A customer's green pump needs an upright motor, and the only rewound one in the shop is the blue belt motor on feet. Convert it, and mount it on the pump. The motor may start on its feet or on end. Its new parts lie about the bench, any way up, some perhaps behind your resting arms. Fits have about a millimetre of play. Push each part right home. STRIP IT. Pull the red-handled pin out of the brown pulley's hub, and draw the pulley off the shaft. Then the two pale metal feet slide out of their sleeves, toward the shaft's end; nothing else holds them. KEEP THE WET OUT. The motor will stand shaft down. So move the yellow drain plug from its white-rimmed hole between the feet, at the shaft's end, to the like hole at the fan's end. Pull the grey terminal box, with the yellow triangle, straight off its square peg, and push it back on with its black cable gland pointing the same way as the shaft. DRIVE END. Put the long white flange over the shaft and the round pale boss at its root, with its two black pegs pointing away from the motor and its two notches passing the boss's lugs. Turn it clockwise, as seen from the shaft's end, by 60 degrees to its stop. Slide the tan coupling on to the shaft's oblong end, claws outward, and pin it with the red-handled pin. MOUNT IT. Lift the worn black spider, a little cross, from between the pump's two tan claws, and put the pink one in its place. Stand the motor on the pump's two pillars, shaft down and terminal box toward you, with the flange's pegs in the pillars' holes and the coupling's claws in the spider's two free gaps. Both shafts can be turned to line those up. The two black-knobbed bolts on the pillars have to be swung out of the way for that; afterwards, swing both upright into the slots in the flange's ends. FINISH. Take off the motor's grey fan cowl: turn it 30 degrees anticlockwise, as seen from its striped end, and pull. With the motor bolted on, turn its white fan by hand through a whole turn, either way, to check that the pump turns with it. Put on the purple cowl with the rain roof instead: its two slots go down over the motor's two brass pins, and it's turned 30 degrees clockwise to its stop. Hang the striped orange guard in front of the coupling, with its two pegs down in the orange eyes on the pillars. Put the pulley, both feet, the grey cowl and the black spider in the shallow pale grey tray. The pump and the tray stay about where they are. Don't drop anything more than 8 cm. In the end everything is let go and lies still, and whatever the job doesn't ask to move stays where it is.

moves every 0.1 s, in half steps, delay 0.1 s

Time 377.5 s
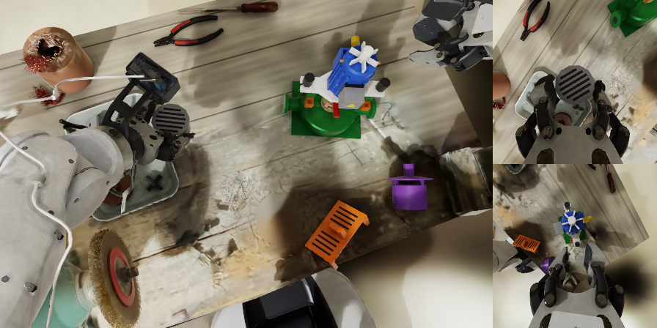C577 R562606313453586521530493595031e642558241 L473642299538577551581499441067e446555196

R470492508496490491500 L457526486493500504490
R462488505495484489500 L451534482492504506490
R452484506495482489500 L438542479490502507490
R468490507496490493500 L459528485493500504490
R476508505497492495500 L470530490496500504490
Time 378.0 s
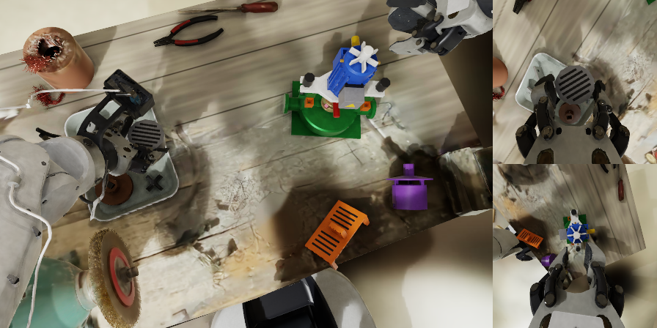C577 R554602315459590512518495598031e627556247 L461650294535582544579498439067e443559196

R479518504496490496500 L476534492
R479520502495490494500 L480536492496500502490
R483516502497494495500 L486526494
R489508501 L492522497
R496502500 L497520499
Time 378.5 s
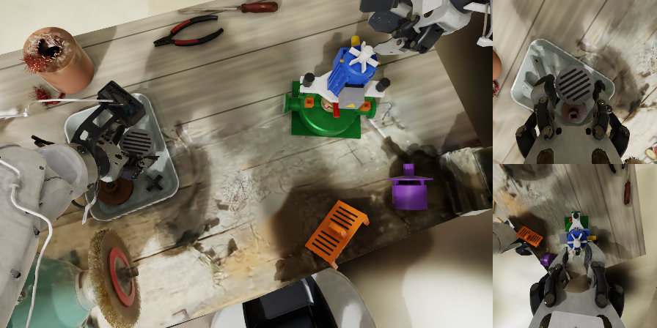C577 R549605315462592507511497599031e619557250 L456657293534584542579499439067e442562198

L499520498
L500516500
L500516500
L500514500
L502514499
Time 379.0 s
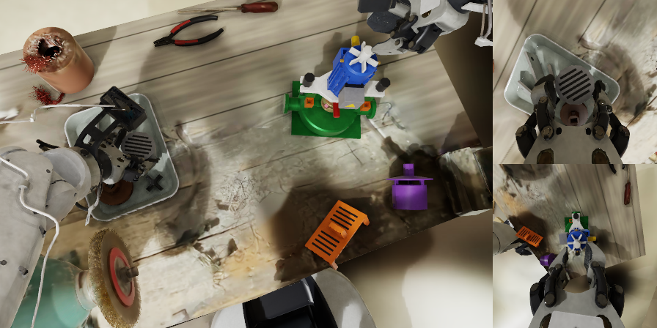C577 R549605315462592507511497599031e618557250 L455662293534584542579499439067e442564199

L503510501
L503506501
hold
L501500502500502500514
L501500502500502500511
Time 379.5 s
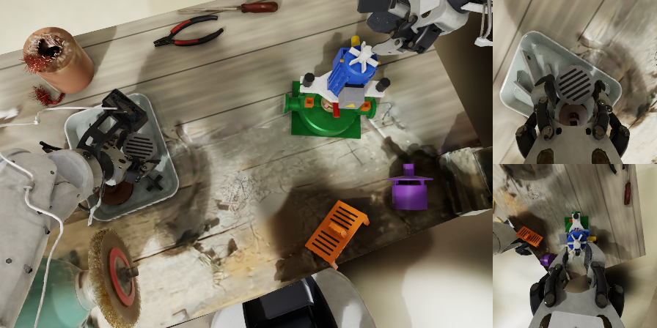C577 R549606315462592507511497599031e618558250 L455663293534584542579499439068e442565200

L503500501500500500509
L502500499
hold
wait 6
R500508500 L500470500
R501516502 L500440500
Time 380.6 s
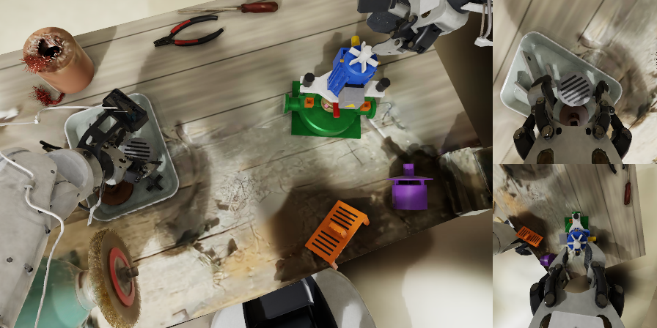C577 R549606315462592507511497599031e618558250 L456663292534585541579498439077e442564199

R503522501 L500422504
R503524501 L521434503502502499500
R503524501 L543446501503504496500
R503520501 L547460499
R503520501 L556478501504504498500
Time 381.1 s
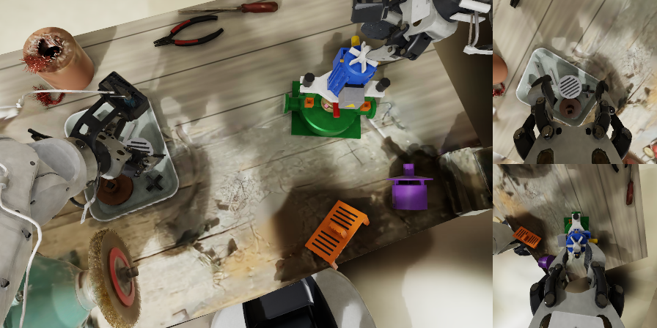C577 R549610315462592507510497599031e619559251 L461648293536584542578497438077e444557195

R503520501 L569494499504506498500
R503522501 L579502496503508496500
R503514501498502501470 L577502497504508496518
R503508501498502501470 L577500497504506494518
R503502501500502500482 L574502496504506494512
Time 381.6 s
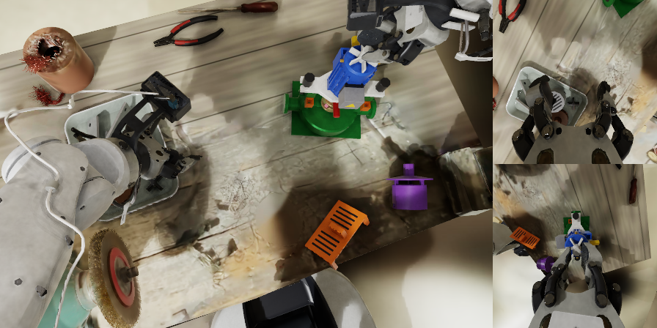C577 R549614316462592506510498599018e620560251 L478646292540581543575497434088e447554196

R503502501500500500485 L576500495508504494500
R503502501500500500485 L577502493508504494500
R503502501500500500485 L577502488507504492500
L575502489511502490500
L575504485513502489500
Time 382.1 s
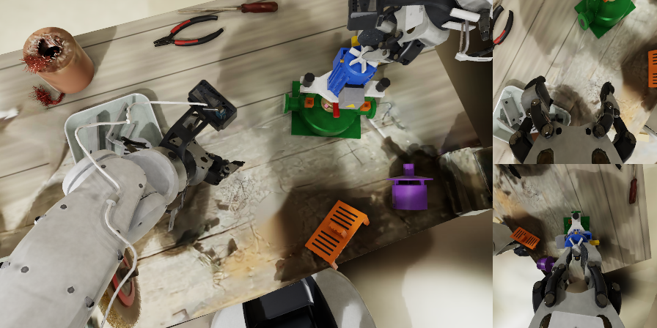C577 R549614316462592506510498599016e620560251 L496646291546575548574497432094e449553197

L576506482513502489500
L574508478513500487500
L573508477514500484500
L566508476513500487500
L543506483509500491500
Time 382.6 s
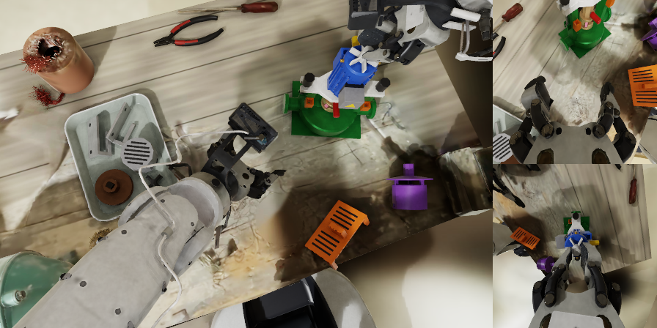C577 R549614316461592506511498599016e621560251 L514646288554562557574499433094e448555199

L536506487507500492500
L535504489507498492500
L536506487507500492500
L530506489505500493500
L522506491504500496500
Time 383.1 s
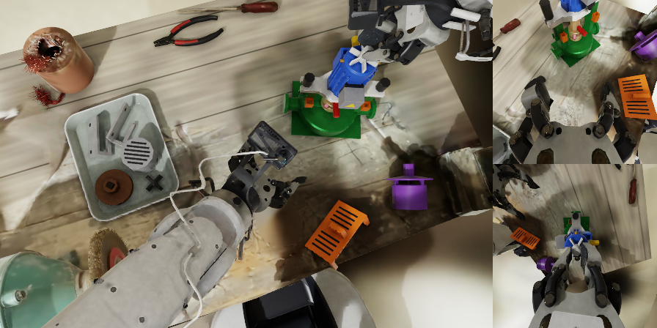C577 R549614316461592506511498599016e621560251 L523646285557553563574499433094e448558201

L519504493503500496500
L517504494503500496500
L517502494503500496500
L516504492503500496500
L515502495503500496500
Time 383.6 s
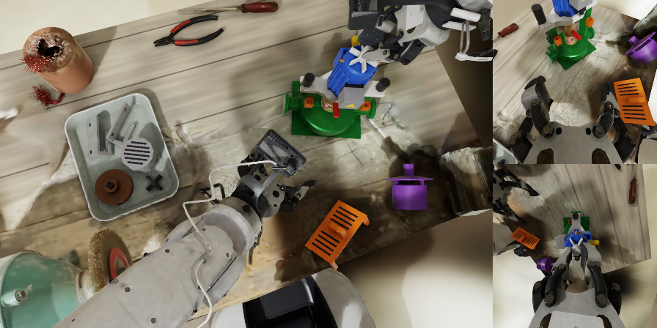C577 R549614316461592506511498599016e621560251 L527646284558549565575498434094e448560202

L511504495e508500507
L505502497
Re506508504
Re506508504
hold
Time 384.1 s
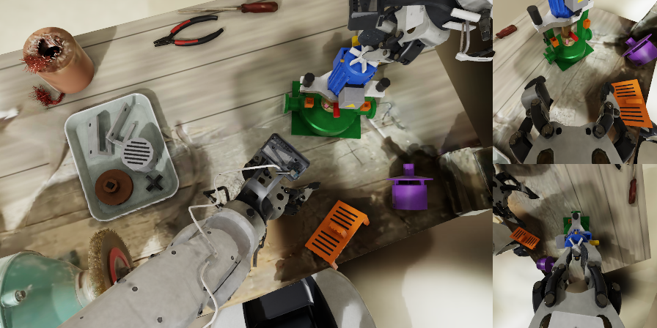C577 R549614316461592506510497599016e621560251 L528647283559548565575498434094e449560203

hold
hold
R500502500500518500490
R500502500500536500490
R502502499500540500490
R501502497500538500490
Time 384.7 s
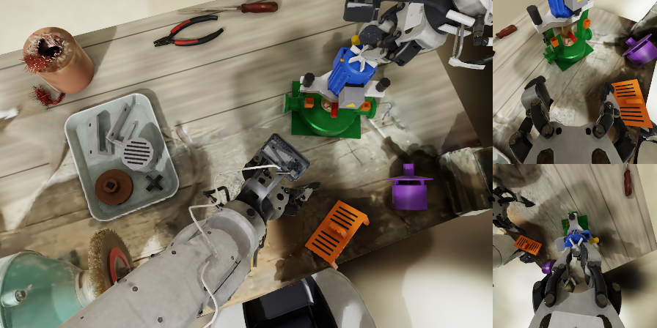C577 R549614316463592513528498596016e623559250 L528647283559548565575498434094e449560203

R501502497499538498490
R501502497499538498490
R501502497499538498490
R501502497500538500490
R500502496500540500490
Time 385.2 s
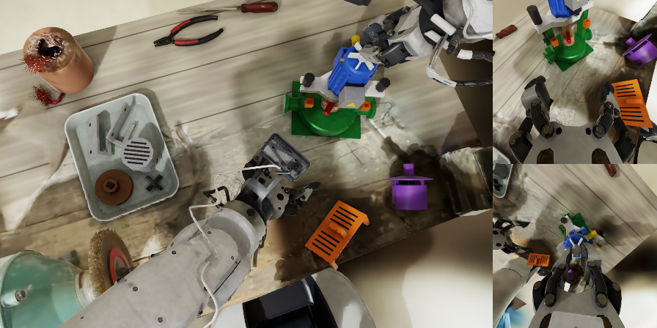C577 R549614317470592525561498580016e625555247 L528647283559548565575498434094e449560203

R500502496499540498490
R500502496499538498490e495496498
R500502496499538498490e494498501
R498502496500538500490
R496502497500538500490
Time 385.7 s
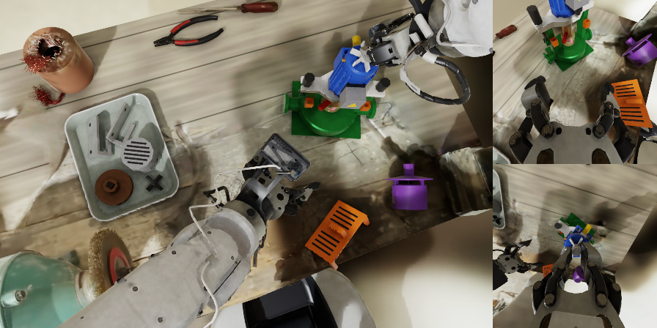C577 R549614317482592534586498552016e623553245 L528647283559548565575498434094e449560203

R496502497500538500490
R496502497500538500490
R496502497500538500490
R496502497500540500490
R496502497500522500490
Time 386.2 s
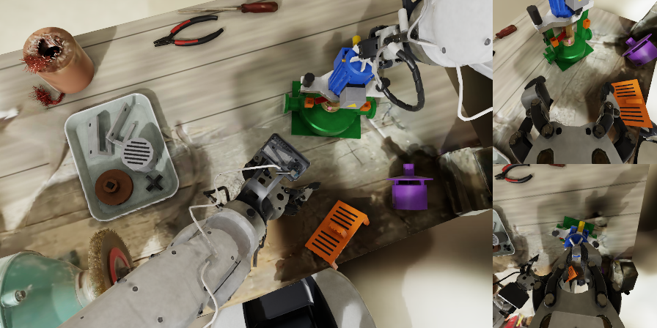C577 R549614317495592539599498517016e618551245 L528647283559548565575498434094e449560203

R495502498
R496502497
R496502497
R496502497
R496502497
R496502497
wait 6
R497502499500500500514
R497502499500500500511
R497500499500500500509
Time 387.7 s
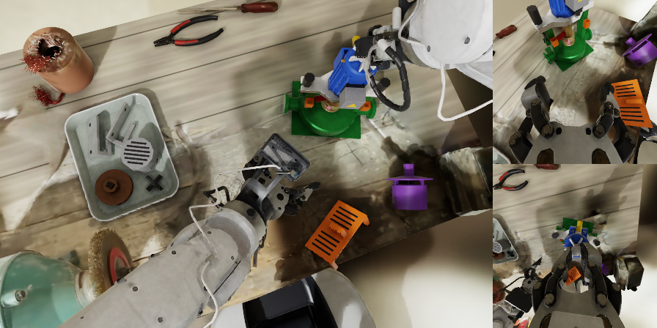C577 R549614317498592539599498511021e617551245 L528647283559548565575498434094e449560203

R497496499
R497496499
R497496499
R496496500500482500500
R496496500500466500500
R500498500500462500500
R502496499500460500500
